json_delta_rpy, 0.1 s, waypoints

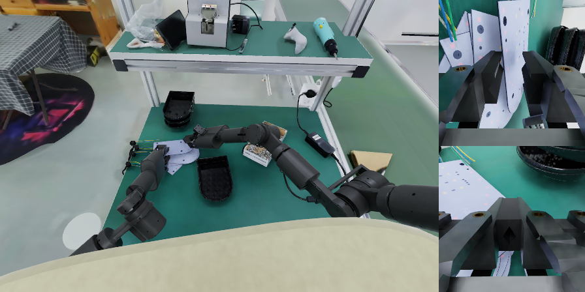R 684 38 26, 54 61 -58, 75 -66 1, 0. L 616 123 34, 81 -12 -57, 56 -7 82, 20. Base. Head -8 51. Camera 117 -8 668, 62 -9 -78, -15 -99 0

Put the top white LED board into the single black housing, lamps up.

{"right": {"position": {"x": -2.8, "y": 0.0, "z": -3.2}, "rotation": {"roll": -0.7, "pitch": 0.7, "yaw": 0.4}}, "left": {"position": {"x": -0.4, "y": -0.2, "z": 0.0}, "rotation": {"roll": 0.2, "pitch": 0.5, "yaw": 0.0}, "grip": 0.25}, "base": {"forward": -0.2, "left": 0.0, "turn_left": 0.0}, "head": {"pan": 0.3, "tilt": -0.2}}
